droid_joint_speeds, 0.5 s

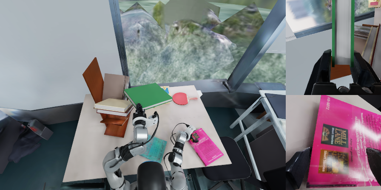R joints -64 -13 -47 43 -5 50 -56, 352 -363 38, 13 -77 -62, -85 -41 33, 82. L joints -155 42 -87 14 5 54 -70, 342 42 499, 98 5 -18, -19 22 -96, 24. Camera -43 20 1044, 65 0 -76, -4 -100 -3

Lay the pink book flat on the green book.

[0.06, -0.45, 0.07, 0.37, 0.01, -0.10, 0.36, 0.01, 0.00, 0.00, 0.00, 0.00, 0.00, 0.00, 0.00, 1.00]
